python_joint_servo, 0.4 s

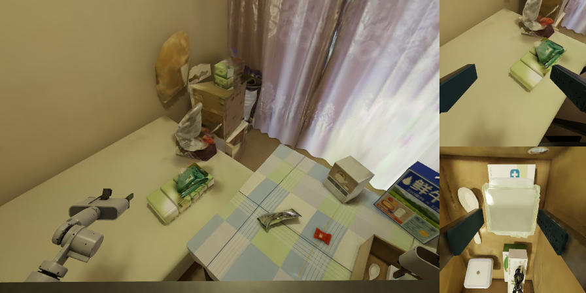R joints -102 67 140 -84 24 94 -10, 236 -664 90, 0 0 -100, -61 -79 0, 68. L joints -82 -89 105 -98 20 43 -21, 530 420 187, 76 1 -65, -1 -100 -4, 94. Torso joints 425. Base. Camera 57 -2 948, 71 0 -71, 0 -100 0
right.servo_j([-1.782, 1.164, 2.450, -1.467, 0.424, 1.644, -0.183])
right.gripper.move(0.068)
left.servo_j([-1.424, -1.560, 1.833, -1.710, 0.342, 0.744, -0.370])
left.gripper.move(0.094)
torso.move(0.425)
base.move(0.000, 0.000, 0.000)

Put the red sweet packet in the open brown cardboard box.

right.servo_j([-1.771, 1.161, 2.448, -1.495, 0.422, 1.674, -0.160])
base.move(0.000, 0.000, -0.002)
